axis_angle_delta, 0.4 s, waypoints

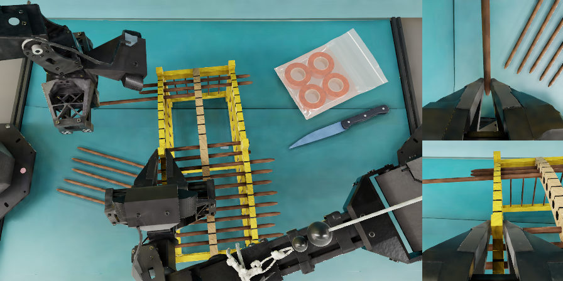R -4 85 190, 95 10 -31, 10 -99 -3, 9. L 98 216 161, 0 1 -100, -99 -11 0, 4. Camera -135 6 694, 29 1 -96, 0 -100 -1

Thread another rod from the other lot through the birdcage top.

right position: 0.0 0.0 -1.2; rotation: -0.97 0.22 -0.02 1.7; gripper: 0.0
left position: 0.0 -0.5 0.1; rotation: -0.28 -0.59 -0.75 0.3; gripper: 0.0
